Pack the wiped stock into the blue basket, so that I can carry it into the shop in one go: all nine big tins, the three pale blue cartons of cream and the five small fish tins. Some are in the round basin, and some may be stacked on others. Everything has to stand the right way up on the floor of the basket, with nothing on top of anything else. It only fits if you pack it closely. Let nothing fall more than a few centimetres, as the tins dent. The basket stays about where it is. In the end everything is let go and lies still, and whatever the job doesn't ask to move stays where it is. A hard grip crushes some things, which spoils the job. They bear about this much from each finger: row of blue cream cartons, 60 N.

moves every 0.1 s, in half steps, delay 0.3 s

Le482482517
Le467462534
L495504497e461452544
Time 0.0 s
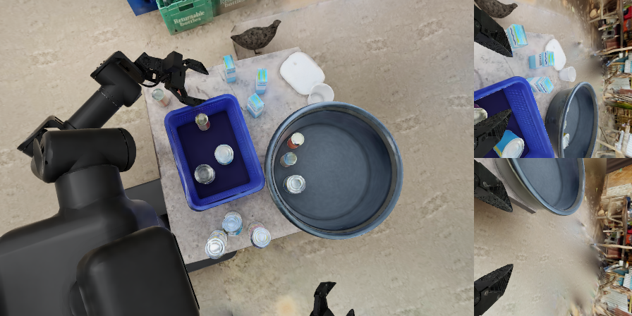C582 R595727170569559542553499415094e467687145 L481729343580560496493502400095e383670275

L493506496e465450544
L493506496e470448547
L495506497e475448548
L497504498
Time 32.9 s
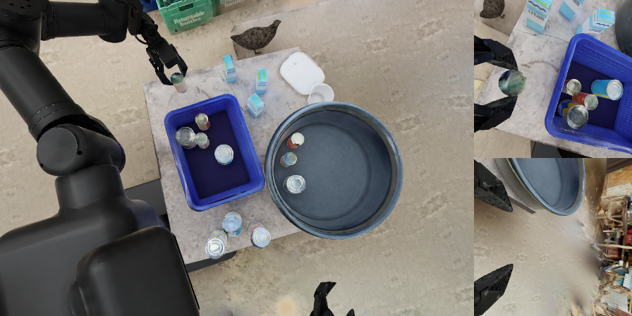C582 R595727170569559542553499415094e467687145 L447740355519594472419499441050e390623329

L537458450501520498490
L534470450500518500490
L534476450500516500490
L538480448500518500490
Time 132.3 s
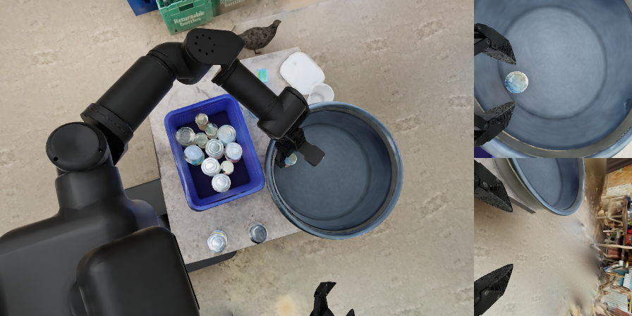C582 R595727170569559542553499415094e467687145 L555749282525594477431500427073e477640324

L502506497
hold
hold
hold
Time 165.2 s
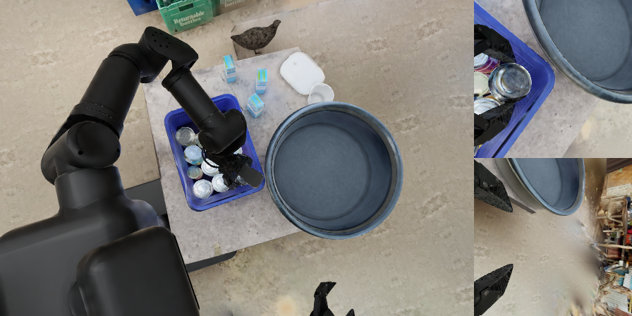C582 R595727170569559542553499415094e467687145 L510753264529594481445500417072e447653332

L497516501
L496516500e507498500
L497516501
L501510503
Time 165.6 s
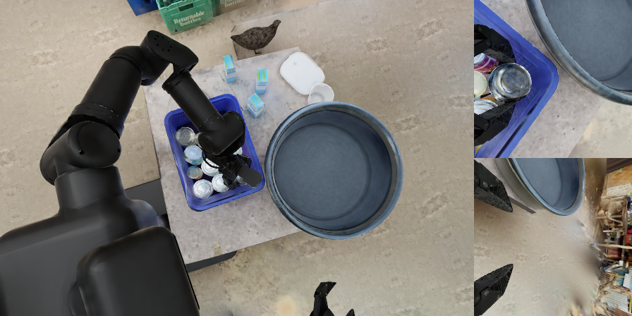C582 R595727170569559542553499415094e467687145 L509758265529594481445500417072e447655331

L503508502
L503510499
L500508500
L497506501500502500515
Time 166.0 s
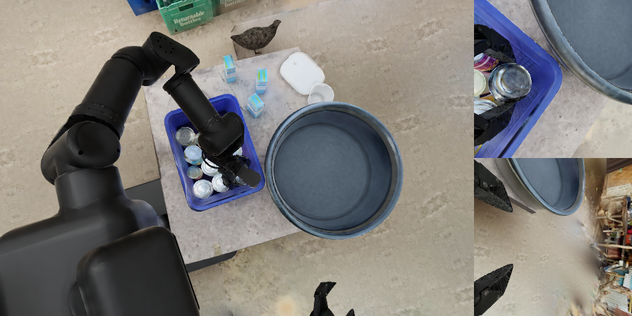C582 R595727170569559542553499415094e467687145 L508761264528594481445500417072e448655330

L497506501500502500515
L499504502500500500513
L496504502502500501507
L494504501
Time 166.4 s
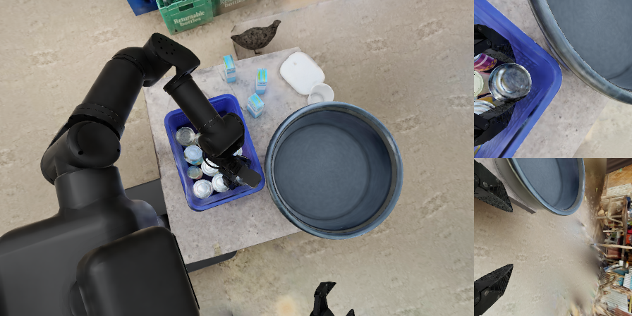C582 R595727170569559542553499415094e467687145 L509762264529594481444500417075e449655330

L494504501
L493504503
L495504504
L496502502
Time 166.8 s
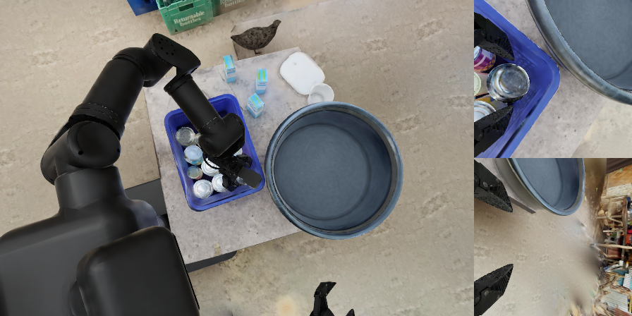C582 R595727170569559542553499415094e467687145 L509762264529594481444500417086e449655330

hold
hold
hold
L500490500
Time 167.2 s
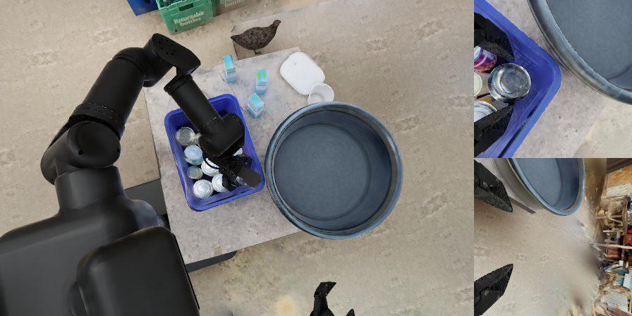C582 R595727170569559542553499415094e467687145 L509762264529594481444500417086e449655330

L500480500
L503460502
L507446504
L512444522499488497500
L517450541499478497500
L519464559501470498493
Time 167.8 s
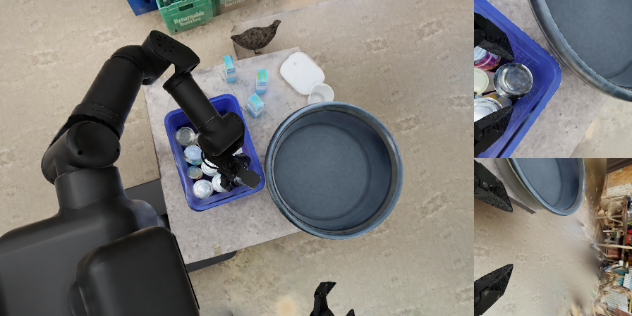C582 R595727170569559542553499415094e467687145 L507758264527594481444499417086e448654331

L519474564501468498493
L517482567499468497494
L516484569501470498500
L513486572500468500500
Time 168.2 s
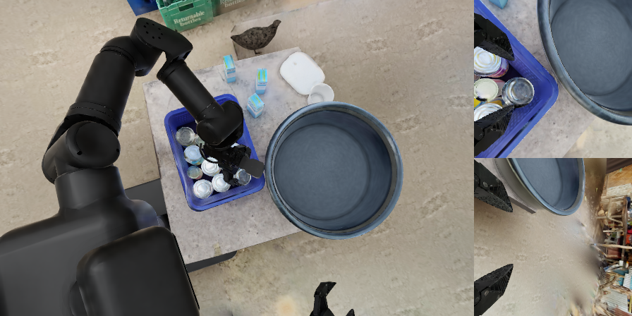C582 R595727170569559542553499415094e467687145 L510749272531594486458500409084e444648335

L517486570500468500500
L517488575501468498500
L516488572501468498500
L514490575502468501500
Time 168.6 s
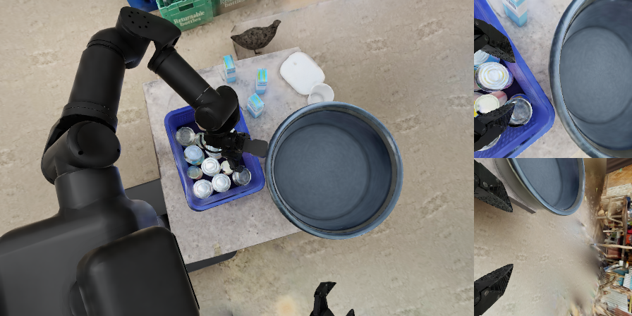C582 R595727170569559542553499415094e467687145 L512746285533594492479499402079e439644338

L516490572501468498500
L518490573501468498500
L513492572500468500500e493478507
L517490575501468498500e496480507
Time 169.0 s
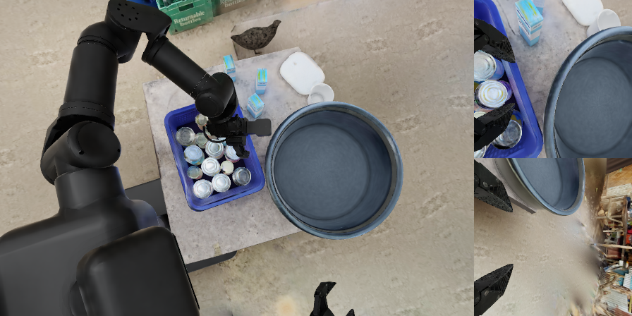C582 R595727170569559542553499415094e467687145 L515744299534594500502499400079e435640339

L517490577503468499500
L517492575501468498500
L520490574501468498500
L512492548501482498500
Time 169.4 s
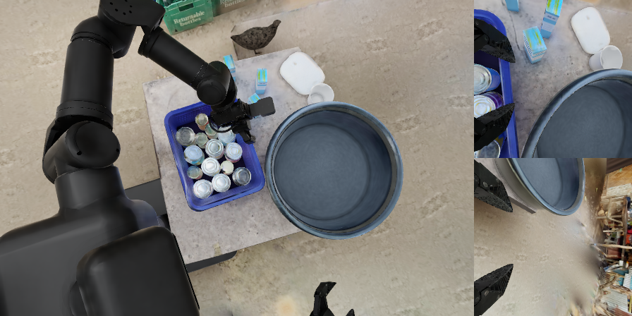C582 R595727170569559542553499415094e467687145 L517743313533594508524499403079e434637340

L512494541501484498500
L513496544501480498500
L513494546501480498500
L510494525501490498500
